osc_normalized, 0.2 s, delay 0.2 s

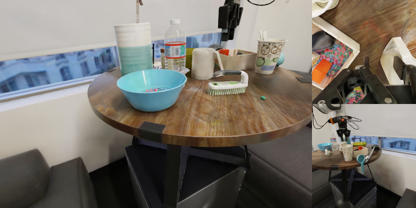R 534 -42 132, -2 1 -100, -20 98 2, 40. Camera 197 490 193, 74 -48 -47, -57 -82 -6

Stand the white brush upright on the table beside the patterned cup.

[-0.108, 0.151, -0.013, 0.003, -0.004, 0.190, -0.03]
